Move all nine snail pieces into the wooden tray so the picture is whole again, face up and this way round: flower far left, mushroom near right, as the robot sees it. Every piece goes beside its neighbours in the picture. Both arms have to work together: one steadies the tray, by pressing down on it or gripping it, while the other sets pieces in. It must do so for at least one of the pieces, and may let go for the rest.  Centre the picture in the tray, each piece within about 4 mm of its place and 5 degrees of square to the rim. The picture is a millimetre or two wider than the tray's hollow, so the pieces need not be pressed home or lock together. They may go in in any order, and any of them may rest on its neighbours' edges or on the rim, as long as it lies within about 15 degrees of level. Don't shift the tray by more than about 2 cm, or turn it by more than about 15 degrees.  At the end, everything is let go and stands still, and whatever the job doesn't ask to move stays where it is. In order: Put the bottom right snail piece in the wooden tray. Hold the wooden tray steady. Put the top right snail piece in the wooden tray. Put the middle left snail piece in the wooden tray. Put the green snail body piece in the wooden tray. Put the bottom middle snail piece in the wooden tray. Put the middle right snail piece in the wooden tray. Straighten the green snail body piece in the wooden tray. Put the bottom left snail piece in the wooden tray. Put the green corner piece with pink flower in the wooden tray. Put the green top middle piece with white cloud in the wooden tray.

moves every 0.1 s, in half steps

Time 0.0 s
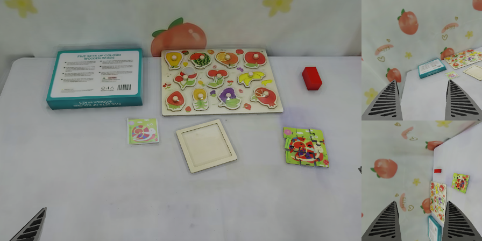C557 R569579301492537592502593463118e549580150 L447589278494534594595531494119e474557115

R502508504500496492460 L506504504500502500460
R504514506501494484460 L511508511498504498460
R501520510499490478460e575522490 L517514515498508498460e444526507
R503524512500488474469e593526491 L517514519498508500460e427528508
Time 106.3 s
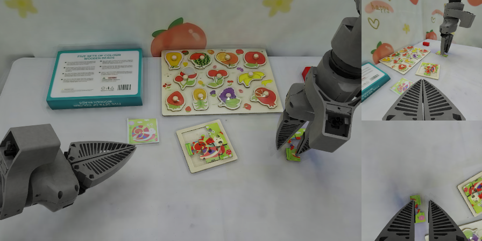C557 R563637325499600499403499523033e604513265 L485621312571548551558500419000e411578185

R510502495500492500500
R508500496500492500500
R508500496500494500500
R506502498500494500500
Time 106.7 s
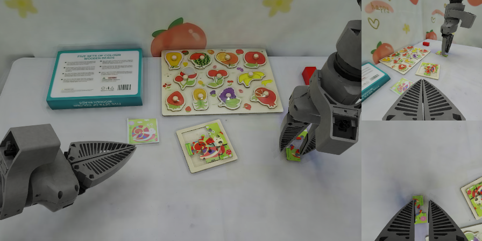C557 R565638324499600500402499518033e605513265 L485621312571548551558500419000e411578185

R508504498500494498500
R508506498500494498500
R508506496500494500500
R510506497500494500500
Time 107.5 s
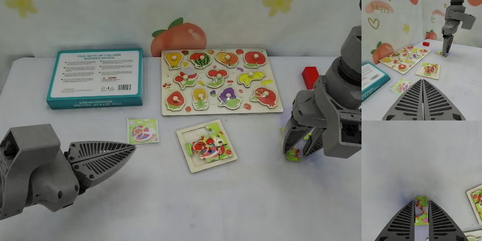C557 R567640324499600500401499512033e605514265 L485621312571548551558500419000e411578185

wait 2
R492494500500496500500
R482486501500494500500
R480486503
R476488505500494500472
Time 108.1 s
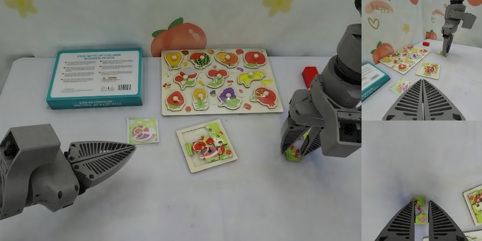C557 R565638324499600500400499509026e604513265 L485621312571548551558500419000e411578185

R472490504500492500472
R466492506502492500487
R466494504502492500505
R466494506502492500505
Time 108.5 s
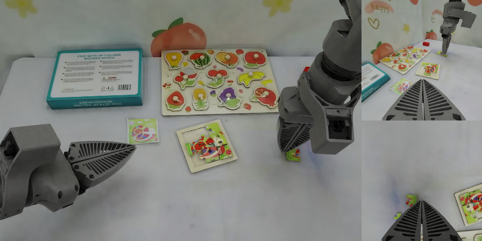C557 R559637324499600500400499504000e601513267 L485621312571548551558500419000e411578185

R476496505502494500505
R478496505502494500505
R472496504500494500505
R464498504500492502505
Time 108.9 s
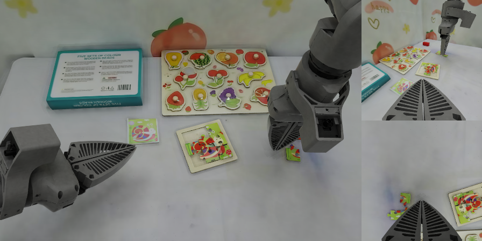C557 R555637325500600501400500500000e599513268 L485621312571548551558500419000e411578185

R464498504502492502505
R466498504502492500505
R464498504502492500505
R466498506502492500505
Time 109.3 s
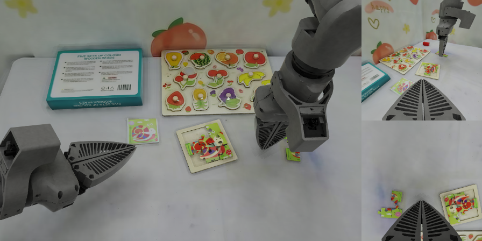C557 R548637325499600502400499494000e595514269 L485621312571548551558500419000e411578185

R476498505500494500505
R474498502500494500505
R468498502502492502505
R464498504502492502505
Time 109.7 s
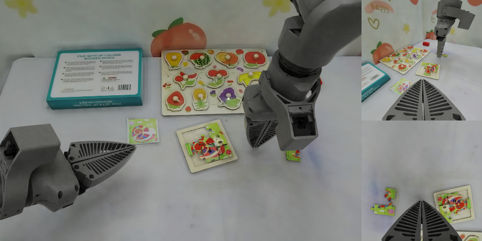C557 R544637326499600503401499490000e591515270 L485621312571548551558500419000e411578185

R466500504500492500505
R466500504500492500505
R464500502502492500505
R464500504502492500505
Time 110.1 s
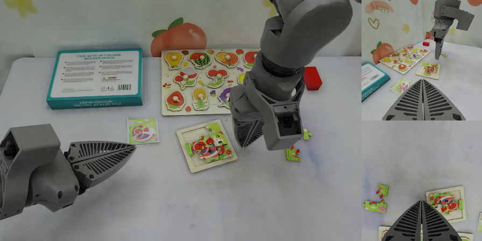C557 R538637326499600503401499485000e586516271 L485621312571548551558500419000e411578185

R472498504502494502505
R474500502500494502505
R472500502500492500505
R464500504502492500505
